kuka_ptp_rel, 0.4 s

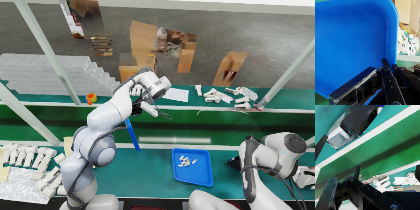R joints -24 -50 -19 -152 -16 132 3, 299 -581 399, 39 -27 -88, 58 82 1, 88. L joints 7 26 -50 -79 46 50 -49, 478 185 413, -31 73 -61, -11 60 79, 7. Camera -69 10 1149, 66 -2 -75, 1 -100 3

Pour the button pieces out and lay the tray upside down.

L: PTP_REL {A1 -0.52, A2 0.80, A3 2.30, A4 -0.77, A5 8.47, A6 4.01, A7 5.98}
L: GRIP(0.0)
